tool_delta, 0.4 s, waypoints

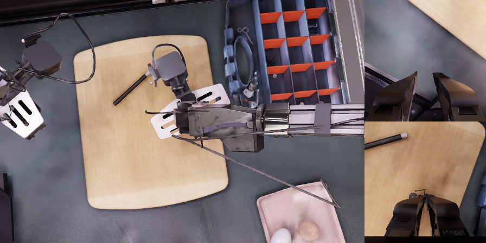R 7 857 161, -12 95 28, 89 -2 46, 0. L -290 765 142, 0 100 0, 68 0 -73, 21. Camera 888, 0 99 16, 100 0 0

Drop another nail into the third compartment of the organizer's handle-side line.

R509528463508501471500 L500500500500500500501
